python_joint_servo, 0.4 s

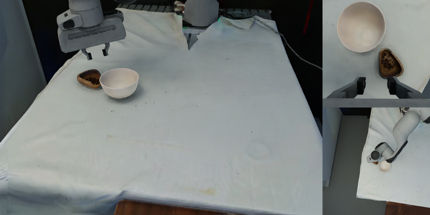R joints -19 33 -13 -114 13 142 -25, 501 -310 93, -5 6 -100, 49 -87 -8, 38. Camera 1298 24 516, -78 -13 -61, -15 99 -1
arm.servo_j([-0.331, 0.572, -0.227, -1.997, 0.232, 2.471, -0.440])
arm.gripper.move(0.038)

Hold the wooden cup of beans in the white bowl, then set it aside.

arm.servo_j([-0.356, 0.604, -0.205, -1.965, 0.257, 2.458, -0.474])
